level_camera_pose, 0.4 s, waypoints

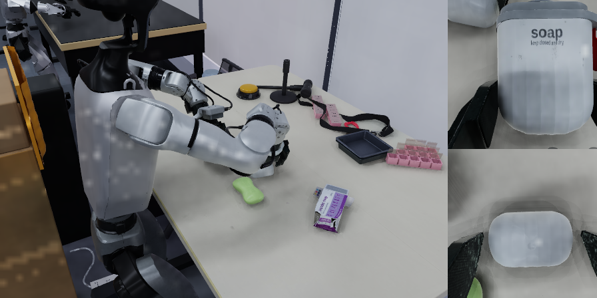R 99 591 856, -12 91 39, 96 1 27, 80. L -22 577 908, 34 70 -62, -86 -3 -50, 67. Camera 612, 0 53 85, 100 0 0
R525648464488591539596501527080 L495644477534570438414497450067

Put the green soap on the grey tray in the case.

R525638454481582554595502531081 L495644477534570438414497450027
